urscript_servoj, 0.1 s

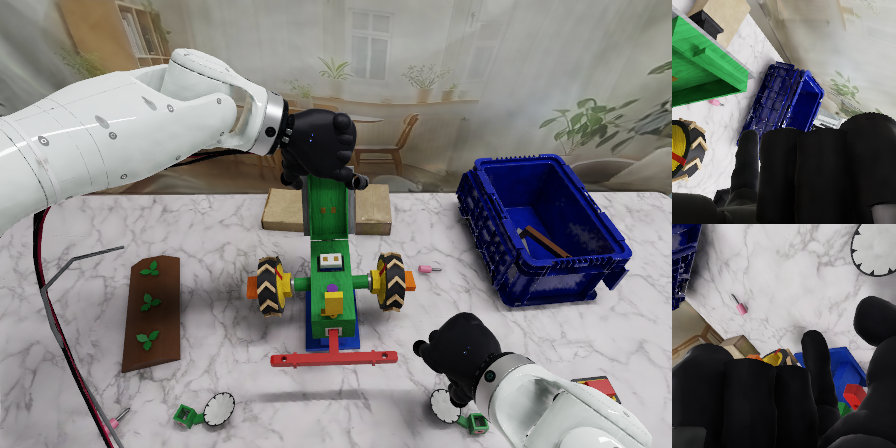R joints -113 -51 76 -130 -94 -12 30, 341 -177 121, 2 1 -100, -97 -24 -2, 30, tips -18 -137 198, -6 -170 192, -30 -137 94, -13 -136 82, 2 -128 80. L joints 3 -65 6 -61 93 -27 41, 608 -2 295, 55 2 -84, 6 -100 1, 81, tips -67 113 192, -56 212 188, -29 139 86, -18 136 76, 1 130 70. Camera 86 -10 715, 68 0 -73, -1 -100 0
servoj([-1.9766, -0.8912, 1.3277, -2.2656, -1.6412, -0.2104, 0.5208]) # right
rq_move(171) # right
set_thumb([-0.018, -0.137, 0.198]) # right
set_index([-0.006, -0.170, 0.192]) # right
set_middle([-0.030, -0.137, 0.094]) # right
set_ring([-0.013, -0.136, 0.082]) # right
set_little([0.002, -0.128, 0.080]) # right
servoj([0.0481, -1.1382, 0.1042, -1.0603, 1.6305, -0.4639, 0.7180]) # left
rq_move(37) # left
set_thumb([-0.067, 0.113, 0.192]) # left
set_index([-0.056, 0.212, 0.188]) # left
set_middle([-0.029, 0.139, 0.086]) # left
set_ring([-0.018, 0.136, 0.076]) # left
set_little([0.001, 0.130, 0.070]) # left

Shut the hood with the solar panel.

rq_move(160) # right
set_thumb([-0.017, -0.137, 0.197]) # right
set_index([-0.006, -0.169, 0.191]) # right
servoj([0.0376, -1.1395, 0.1177, -1.0591, 1.6616, -0.4400, 0.7322]) # left
rq_move(28) # left
set_thumb([-0.067, 0.114, 0.192]) # left
